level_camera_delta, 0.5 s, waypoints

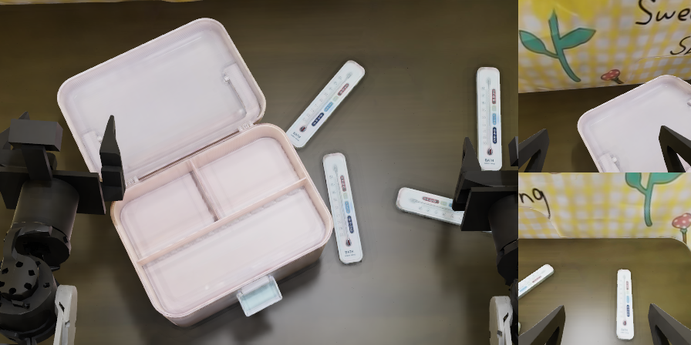R 263 876 284, -1 42 91, 100 -1 1, 66. L -204 848 300, 6 35 93, 100 1 -7, 90. Camera 1048, 0 96 28, 100 0 0

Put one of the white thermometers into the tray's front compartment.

R344614520461446491502
